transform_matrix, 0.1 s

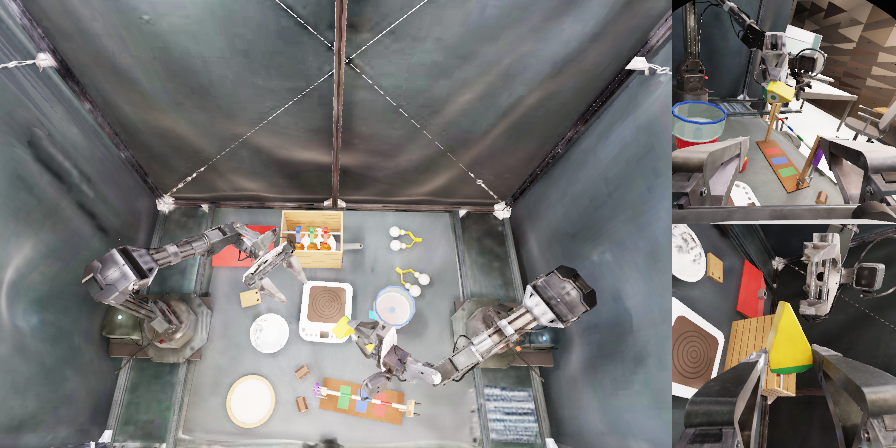R -44 -47 272, 49 82 -29, 40 8 92, 31. L 54 99 259, -67 -74 -5, -72 63 29, 68. Camera -226 7 1233, 43 -1 -90, 2 -100 2
right matrix: -0.775 0.395 0.493 -0.044 0.564 0.080 0.822 -0.047 0.285 0.915 -0.285 0.272; gripper: 0.031
left matrix: 0.180 -0.720 -0.671 0.054 -0.230 0.632 -0.740 0.099 0.956 0.287 -0.051 0.259; gripper: 0.068

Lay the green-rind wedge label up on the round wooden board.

right matrix: -0.796 0.323 0.512 -0.039 0.538 -0.010 0.843 -0.024 0.277 0.946 -0.165 0.292; gripper: 0.016
left matrix: 0.210 -0.662 -0.719 0.027 -0.151 0.705 -0.693 0.077 0.966 0.254 0.048 0.279; gripper: 0.069
